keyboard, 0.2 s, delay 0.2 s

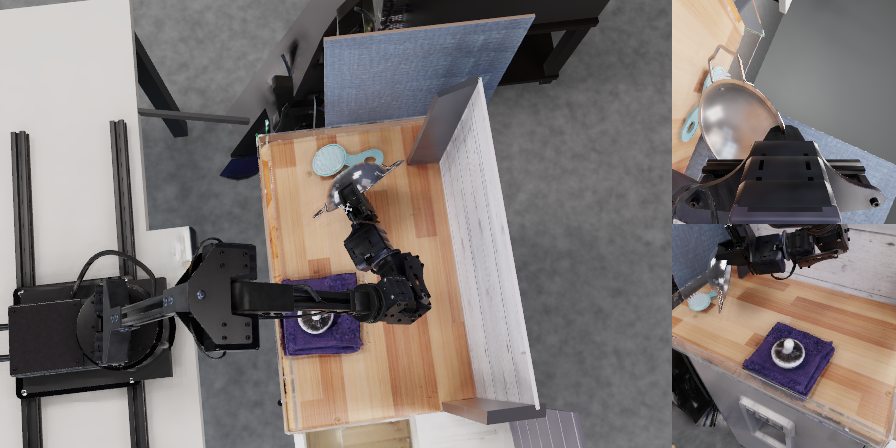R 21 938 229, -45 16 88, -40 -92 -4, 5. Camera 1049, 0 98 20, 100 0 0

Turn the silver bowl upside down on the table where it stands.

> a1 f7 w1 k1 j6 x5
